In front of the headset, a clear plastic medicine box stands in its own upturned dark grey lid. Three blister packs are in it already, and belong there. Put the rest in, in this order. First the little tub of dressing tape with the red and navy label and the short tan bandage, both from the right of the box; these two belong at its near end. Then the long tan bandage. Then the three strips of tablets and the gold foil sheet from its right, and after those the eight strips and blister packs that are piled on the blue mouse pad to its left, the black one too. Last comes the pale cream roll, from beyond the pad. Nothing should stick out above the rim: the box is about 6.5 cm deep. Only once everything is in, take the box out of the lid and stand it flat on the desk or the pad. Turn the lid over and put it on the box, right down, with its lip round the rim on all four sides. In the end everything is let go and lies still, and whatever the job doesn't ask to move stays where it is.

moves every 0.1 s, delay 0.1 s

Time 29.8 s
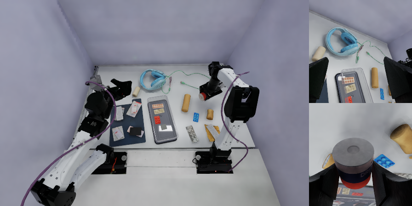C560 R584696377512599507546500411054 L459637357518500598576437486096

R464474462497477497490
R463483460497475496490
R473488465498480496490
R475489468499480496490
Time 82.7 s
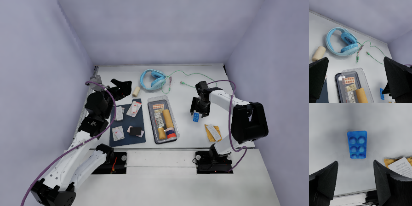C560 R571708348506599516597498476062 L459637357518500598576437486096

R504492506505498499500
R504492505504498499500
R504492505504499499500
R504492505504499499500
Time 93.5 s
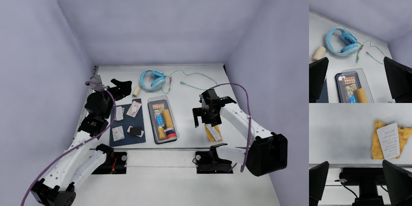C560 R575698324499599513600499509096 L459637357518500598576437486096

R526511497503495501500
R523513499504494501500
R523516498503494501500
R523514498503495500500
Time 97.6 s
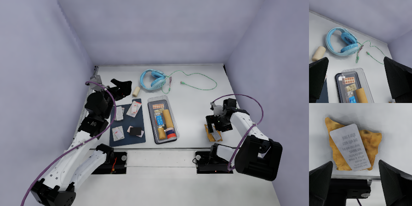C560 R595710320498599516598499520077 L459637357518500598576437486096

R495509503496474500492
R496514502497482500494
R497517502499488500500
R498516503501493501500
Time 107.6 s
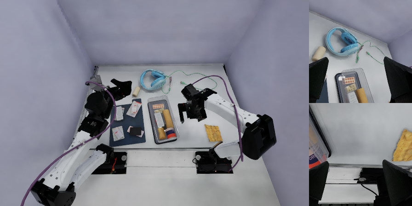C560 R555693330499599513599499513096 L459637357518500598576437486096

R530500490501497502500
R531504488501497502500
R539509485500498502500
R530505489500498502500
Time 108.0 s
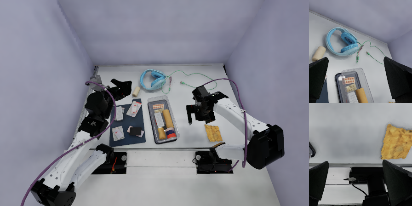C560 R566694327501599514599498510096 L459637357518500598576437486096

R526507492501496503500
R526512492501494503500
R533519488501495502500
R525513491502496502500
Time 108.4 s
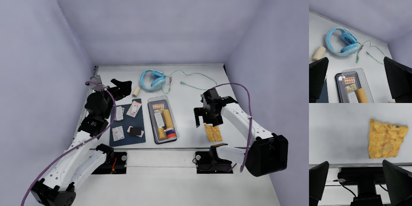C560 R577698324501599513600498507096 L459637357518500598576437486096

R521514495503494502500
R518515498504494503500
R520519497503495503500
R519517497503496503500
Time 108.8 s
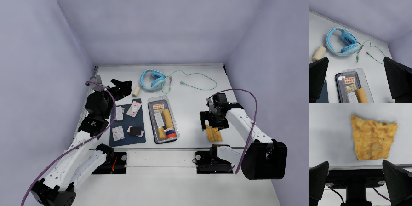C560 R586703321502599513600497506096 L459637357518500598576437486096

R512511502504494503500
R508509503504494503500
R506508503504494503500
R505508502503495503500
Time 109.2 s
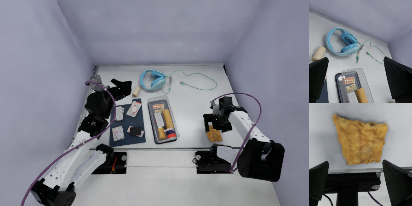C560 R592707319502599513600497506096 L459637357518500598576437486096

R504507501503496503500
R503506501503496503500
R503507501502497503500
R503507500502497503500
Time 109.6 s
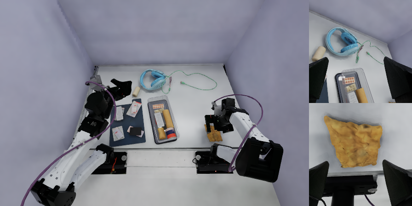C560 R595709319502599514600497506096 L459637357518500598576437486096

R502505501502497503500
R499504501502496503500
R497502502502496503500
R495502502502496503500
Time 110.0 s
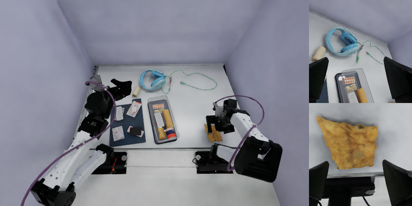C560 R597710319502599515600497506096 L459637357518500598576437486096

R495502502501497504500
R495502501501497504500
R496501501501498503500
R497501501
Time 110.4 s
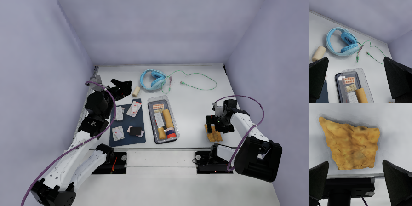C560 R596710319500599515600498508096 L459637357518500598576437486096

hold
hold
hold
hold
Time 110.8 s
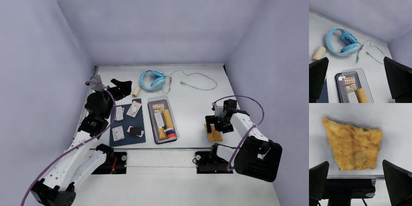C560 R595711319499599516600500509096 L459637357518500598576437486096

hold
R500508500498500500500
R500516500496500500500
R500521499496500500500
R500520500
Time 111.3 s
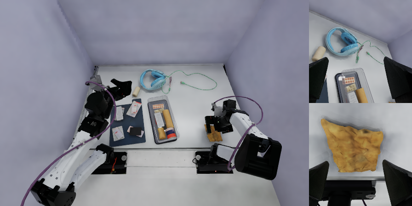C560 R595712319498599515600500509096 L459637357518500598576437486096

R501513503
R502508506
R502505505
R502505505
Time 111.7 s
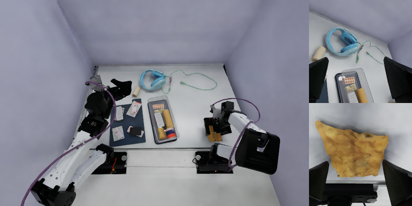C560 R595717318497599511600502509096 L459637357518500598576437486096

R502504505
R502504505
R502503505502500498492
R502503505501500498492
R502502505501500499486
R500502504501500500491
R499502504501500500488
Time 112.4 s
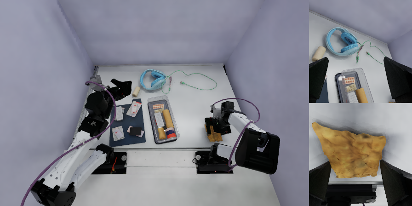C560 R596717318499599511600500509086 L459637357518500598576437486096

R499502504501500500488
R499490504501500500489
R499479504
R498457504
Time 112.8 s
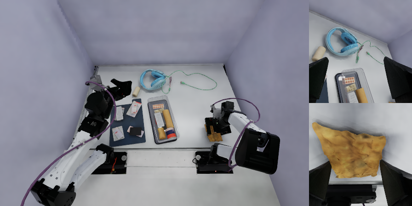C560 R596717318499599511600500509086 L459637357518500598576437486096

R498438504
R485431504
R470436498497499500490
R456459492493498500490
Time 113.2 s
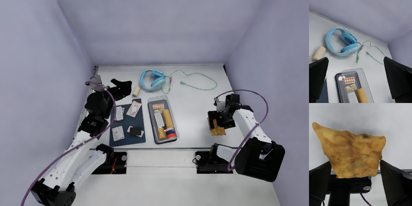C560 R595700324500598519599498510086 L459637357518500598576437486096

R454477490492501499490
R458488492493504497490
R461492498495506496490
R462492505498506495490
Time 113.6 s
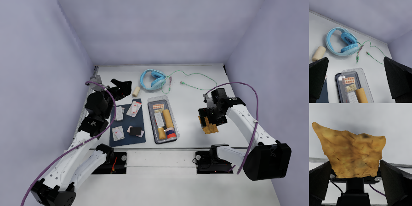C560 R579694324497599514598500519086 L459637357518500598576437486096

R462492509500506495490
R461493511501506495490
R461493513502506495490
R460493515502505495490
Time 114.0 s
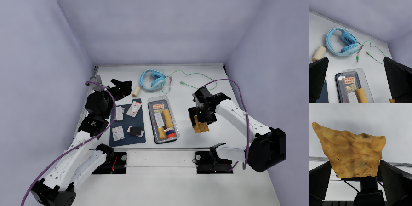C560 R565693325499599511598499521086 L459637357518500598576437486096

R460493516503505495490
R459493517504504495490
R459493516505504495490
R458493516505503496490
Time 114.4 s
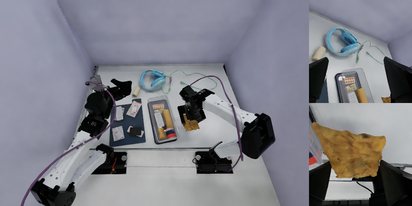C560 R551693328502600510597496522086 L459637357518500598576437486096

R458493517504503496490
R459493516504503495490
R460494515504502495490
R462494512503502494490
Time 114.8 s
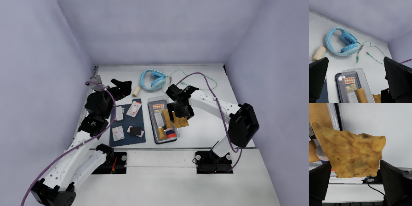C560 R536694333502599512597495524086 L459637357518500598576437486096

R464493510502501494490
R464493511502501493490
R464493510502501493490
R467494509502501492490
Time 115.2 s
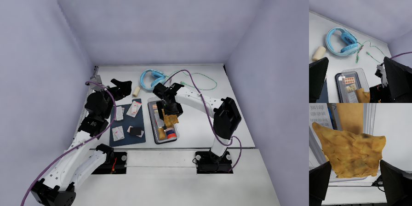C560 R521694337503599513597494525086 L459637357518500598576437486096

R477502506502501493490
R486510503502501493490
R500517500502502493490
R504517500502502494490
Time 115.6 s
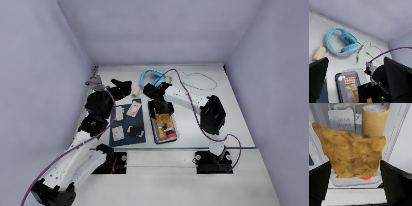C560 R511696338505599512596491527086 L459637357518500598576437486096

R504516501503502496490
R505513501503501496490
R504512501504501496490
R503511501504501496490
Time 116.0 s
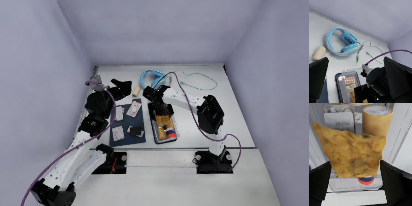C560 R511701338507599512596490526086 L459637357518500598576437486096

R504511501503501496490
R504510500503501496490
R504510501503501496490
R504511500503501496490
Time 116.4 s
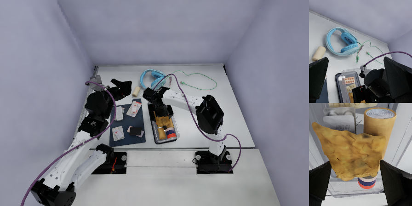C560 R511704338507599512596490526086 L459637357518500598576437486096

R504508500503501496490
R504506500503501496490
R504503501503501496490
R504502501503501496490
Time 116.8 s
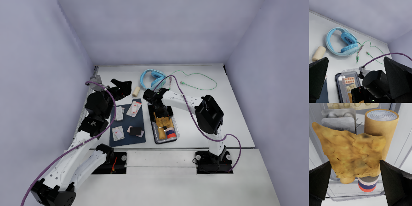C560 R511706338507599512596490526086 L459637357518500598576437486096

R504502501503501496490
R504502501503501496490
R504502501502501496490
R504502500501501497490
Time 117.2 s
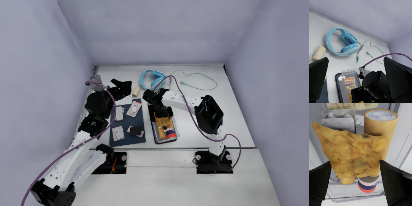C560 R511706338508599514596489526086 L459637357518500598576437486096

R504501500
R504501500
R503501500
R503500499
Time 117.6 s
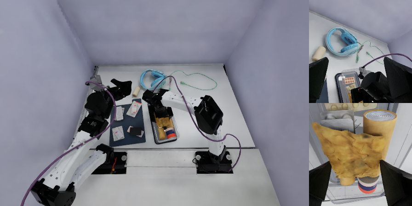C560 R512706338509598515596487525086 L459637357518500598576437486096

R503500499
R503500499
R502500499
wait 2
R501500500500500500514 L496513500494501503500
R500500500500500500508 L493525500488502506500
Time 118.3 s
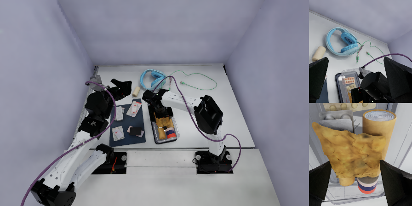C560 R512706338510598515596487525086 L459637357518501598576437486096

R500497500500500500507 L490539500481503510495
R500494499 L490547499477505513495
R499480501 L492549498475507514493
R498468501 L492549496475508514500
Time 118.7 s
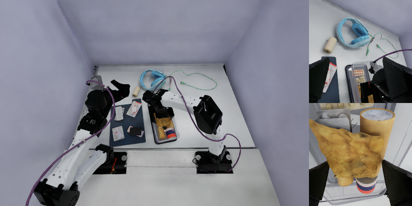C560 R513707337512598514596485525094 L454647358517517597581441497092

R497453503 L492547494476508513495
R496444503502499503500 L492545493476508513500
R498451502502500503500 L495532493482507510500
R514460495503499504490 L495528494484507509500
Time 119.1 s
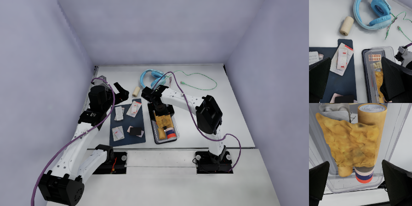C560 R512698338512598514596485525094 L451662358517542589587451507087

R530469489503500504490 L494527494485506509500
R534471487504499505492 L493523495486506508500
R535471491506499508487 L493523496486505509493
R535475494507499510487 L493523496486505508493
